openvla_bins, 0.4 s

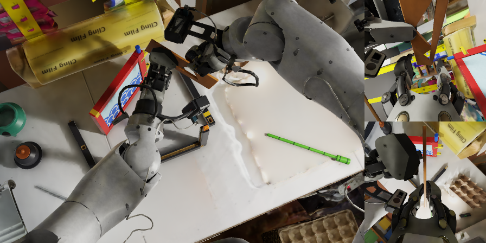R 21 -126 893, -57 16 81, 38 -82 43, 6. L -51 -138 892, 17 -91 37, -35 30 89, 56. Camera 1063, 0 -30 -95

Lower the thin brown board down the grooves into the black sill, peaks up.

128 128 128 128 128 128 0 127 136 125 128 128 128 121
